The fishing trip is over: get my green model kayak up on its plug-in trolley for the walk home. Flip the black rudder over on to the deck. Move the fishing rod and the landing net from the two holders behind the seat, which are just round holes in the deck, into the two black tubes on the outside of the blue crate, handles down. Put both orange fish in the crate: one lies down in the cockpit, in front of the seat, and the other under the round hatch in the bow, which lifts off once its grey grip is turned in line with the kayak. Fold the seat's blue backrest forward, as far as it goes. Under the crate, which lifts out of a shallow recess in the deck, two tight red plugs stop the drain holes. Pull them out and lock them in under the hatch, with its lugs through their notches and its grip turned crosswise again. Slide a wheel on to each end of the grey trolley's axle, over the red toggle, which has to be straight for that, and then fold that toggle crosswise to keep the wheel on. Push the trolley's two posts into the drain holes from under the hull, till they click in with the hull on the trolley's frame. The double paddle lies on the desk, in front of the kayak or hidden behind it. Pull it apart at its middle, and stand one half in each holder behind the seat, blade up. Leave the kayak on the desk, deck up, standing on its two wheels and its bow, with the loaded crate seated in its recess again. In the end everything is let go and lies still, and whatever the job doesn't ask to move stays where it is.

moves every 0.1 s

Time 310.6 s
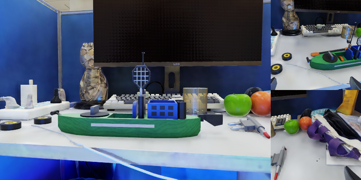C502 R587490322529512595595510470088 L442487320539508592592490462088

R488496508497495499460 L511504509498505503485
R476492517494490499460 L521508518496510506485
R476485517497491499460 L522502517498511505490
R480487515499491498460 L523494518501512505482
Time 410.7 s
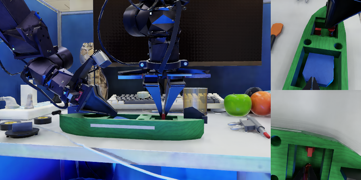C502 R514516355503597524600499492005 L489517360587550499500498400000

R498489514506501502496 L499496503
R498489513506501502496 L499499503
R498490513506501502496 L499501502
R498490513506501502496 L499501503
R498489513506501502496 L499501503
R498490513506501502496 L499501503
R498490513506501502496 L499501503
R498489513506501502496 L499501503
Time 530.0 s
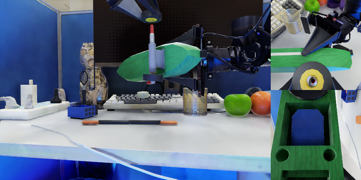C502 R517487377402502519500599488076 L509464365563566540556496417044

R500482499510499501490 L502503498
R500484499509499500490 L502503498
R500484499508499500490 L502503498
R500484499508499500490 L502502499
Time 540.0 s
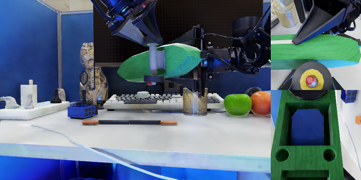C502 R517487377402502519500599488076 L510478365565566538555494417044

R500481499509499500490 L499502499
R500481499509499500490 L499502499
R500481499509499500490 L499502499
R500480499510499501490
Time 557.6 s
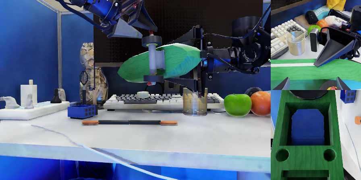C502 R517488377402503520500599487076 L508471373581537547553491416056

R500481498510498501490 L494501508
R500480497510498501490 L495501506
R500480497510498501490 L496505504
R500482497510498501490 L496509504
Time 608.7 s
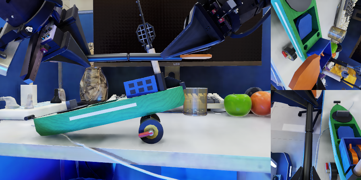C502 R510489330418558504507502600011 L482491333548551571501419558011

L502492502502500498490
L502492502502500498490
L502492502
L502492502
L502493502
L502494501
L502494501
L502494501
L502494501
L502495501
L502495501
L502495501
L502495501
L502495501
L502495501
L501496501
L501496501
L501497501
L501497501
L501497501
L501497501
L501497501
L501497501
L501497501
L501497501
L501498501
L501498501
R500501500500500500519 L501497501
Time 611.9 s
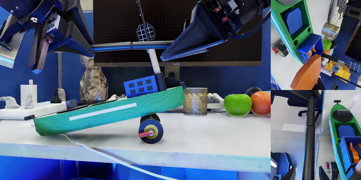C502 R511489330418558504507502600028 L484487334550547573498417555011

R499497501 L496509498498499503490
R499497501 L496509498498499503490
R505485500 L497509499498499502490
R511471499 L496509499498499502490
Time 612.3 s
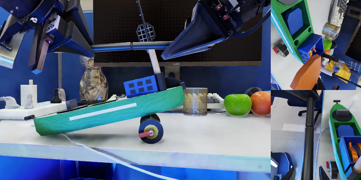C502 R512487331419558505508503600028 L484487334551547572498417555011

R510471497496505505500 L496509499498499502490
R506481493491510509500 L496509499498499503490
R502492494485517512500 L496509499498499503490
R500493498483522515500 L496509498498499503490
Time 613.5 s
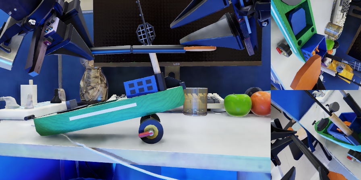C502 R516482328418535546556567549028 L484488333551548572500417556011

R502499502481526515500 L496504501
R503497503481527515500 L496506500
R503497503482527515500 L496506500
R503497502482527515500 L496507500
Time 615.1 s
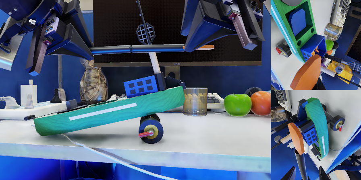C502 R518485324466555576499581442028 L484488334550549572499418557011

R501495503 L497504501
R501495503 L498503500
R501495503 L499502500
R501495503
R501495503
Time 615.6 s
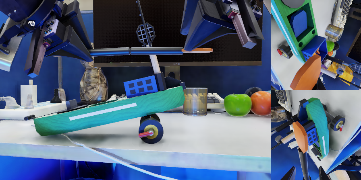C502 R518485324466554577498581442028 L483489334549549572499418557011

R501497502
R501498501
hold
hold
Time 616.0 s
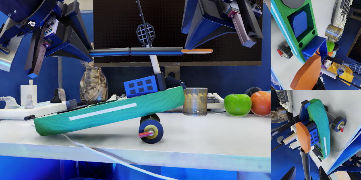C502 R519484324467554577498582442029 L483489334549549572499418557011

R497502508501500502500
R494504513
R492506514500498503500
R492505511500497502500
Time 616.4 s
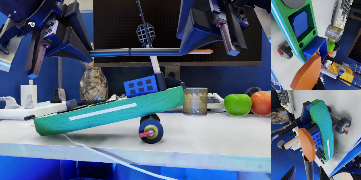C502 R518486328467553578496582443029 L483489334549550572499418557011

R494503506500497502500
R495504504
R496505504
R495506505
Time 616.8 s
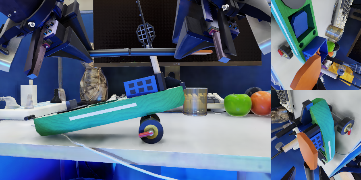C502 R516487331465553577496582443029 L483489334549550572499418557011

R495505505
R495504506
R496503504
R497501502501499500472
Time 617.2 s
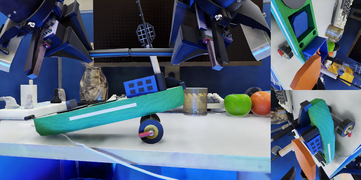C502 R516489333465553577496582442022 L483489334549550572499418557011

R497499500501499500472
R498500500500499500485
R498500500500499500490
R498500500500499500490
R499500499500499500490
R499500499
R498500499
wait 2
R500499499 L499500499500499500490
R501499498500501499490 L497501498500499501490
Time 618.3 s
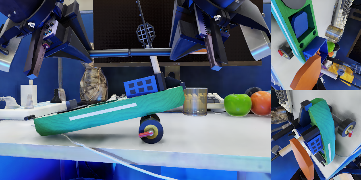C502 R515489333465553577496582442011 L483489334549550572499418557011

R503499497500502498490 L496502498500498502490
R504498497500503498490 L495503498500497503490
R504498499503503498490 L494503499499497503490
R504498500505503499490 L492503499499496503490
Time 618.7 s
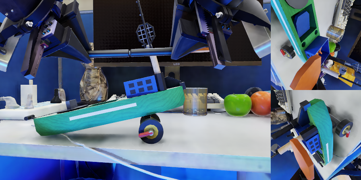C502 R515489331467553578498582443011 L483490332548551572500418557011

R505497502507503499490 L492503500497496503490
R507496503509503499490 L492503501495496503490
R507496504504503500490 L492502501493496503490
R507498504497502500490 L491503501492496503490
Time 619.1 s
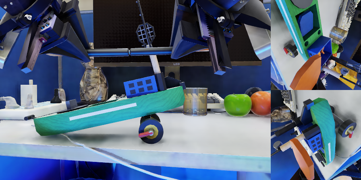C502 R516488331467550580498585447011 L482489332546555570500422562011

R507500504493501500490 L491505502498497503490
R505501502491500502490 L494505502504499501490
R502501501491499503490 L495504502508501500490
R500501500491498503490 L497498504510502499490
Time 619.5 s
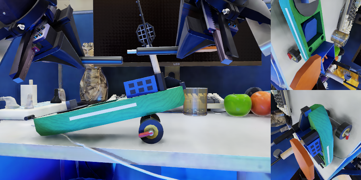C502 R518488332467556576497580440011 L480492332545555571501421561011

R499502498497499501490 L499494505511502498490
R500501498503500500490 L500495505511502498490
R501500498507501499490 L499495503504500499490
R501497500509502498490 L499495501498499500490
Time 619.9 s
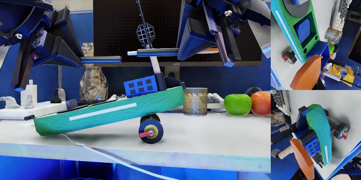C502 R518489332467555577497581441011 L480491333547547575501415553011

R501496500510502498490 L498496500493498501490
R502496501511503499490 L498498499491497502490
R503497501505502500490 L498500498490497502490
R503498501499500501490 L497501497490498502490
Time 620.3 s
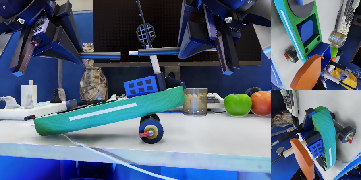C502 R519488332470549582497585448011 L479490332544556571501421561011

R503499501495499501490 L496502498496499501490
R502501500493498501490 L497501500502500500490
R501501499495499501490 L497500501506501499490
R500501498497499501490 L497497503508501499490
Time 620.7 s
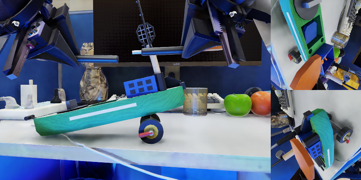C502 R520488332469553579498582443011 L478491332544555571501421561011

L497496503506500499490
L498496503503500499490
L498497502
L499498501
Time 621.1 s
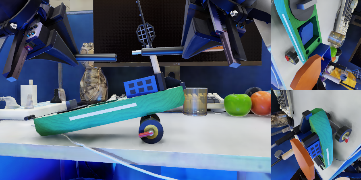C502 R520488332468554578498582443011 L478491332544552573500419558011

hold
hold
hold
hold
hold
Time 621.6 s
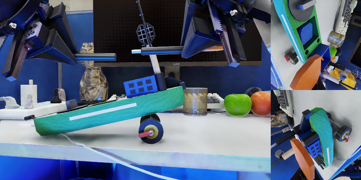C502 R520488332468554578497582442011 L478491332544552573500419558011

hold
R505499500502498496490 L495494503504502503490
R510498500503497491490 L488489505507505505490
R503497499507492482490 L492490509514510510490
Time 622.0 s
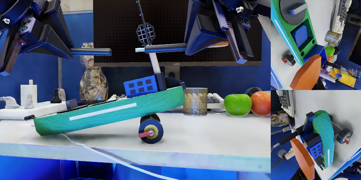C502 R521487332469554579504583445011 L475488334545549574506415553011

R494498498509488475490 L501495511519515514490
R488495498511486471490 L508496513522518516490
R488495498512486470490 L509493515524519516490
R489495499512487470490 L509492515525519516490
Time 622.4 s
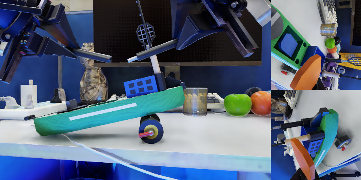C502 R516485331472553580539582459011 L477487339553539575531408526011

R489494499512487470490 L509493514525519516490
R489494499512486470490 L509493513525519516490
R489494499512486470490 L509493513526519516490
R488494499512486470490 L509493513526519516490
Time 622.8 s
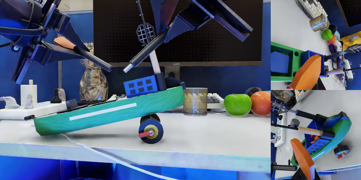C502 R511482330475551583571567480011 L479487344564529571550414491011

R488494499512487470490 L509492513526519516490
R488494499512487470490 L510491514526519516490
R488494499512486470490 L510491513526520516490
R488493499512486471490 L509492513526520516490
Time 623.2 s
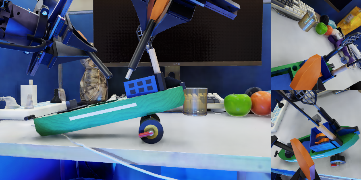C502 R505480330477548585592539502011 L481485350574523563559433455011

R487492499513486471490 L509493512526519516490
R486491499513487471490 L509494512525519516490
R486492499513487471490 L509494512525519516490
R487492499513486472490 L509497510524519516490
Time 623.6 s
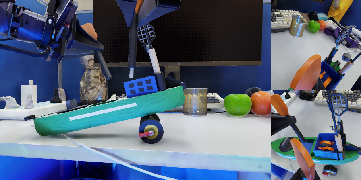C502 R499477329477543587597504523011 L484483355583521551555463425011

R487492499512486472490 L509501509524519516490
R492493500508492481490 L512507509517514512490
R497496500505497491490 L515512510510509507490
R501499501502500497490 L519517509504504503490
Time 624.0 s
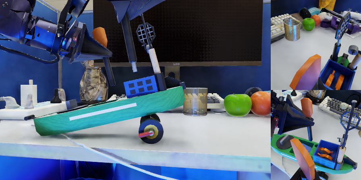C502 R496475329477541588593483532011 L487486359587523543547485413011

L521518508
L514509506
L506501504
L501496502
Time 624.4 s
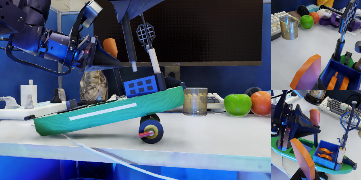C502 R496475329477541588593482533011 L492491361588524541545486412011

L501497501
L501498501
L501498501
L501498501
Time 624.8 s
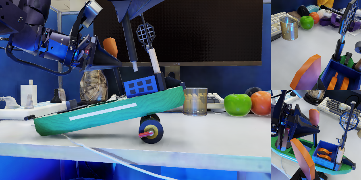C502 R496475329477540589593482532011 L492490361588524541545487412011

L501499501
L501498501
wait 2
L502501500500500501490
L504502499500500503490
L503503499
L501502499
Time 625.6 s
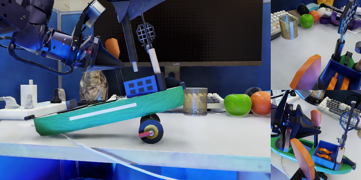C502 R496475329477540589593482532011 L493491361588525541545487412011

L500503500
L501505500
L502506500
L502509499
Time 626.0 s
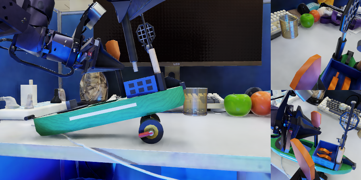C502 R496475329477540589593482532011 L493492361587526541545488412011

L502509498
L502509499
L502507499
L501503499
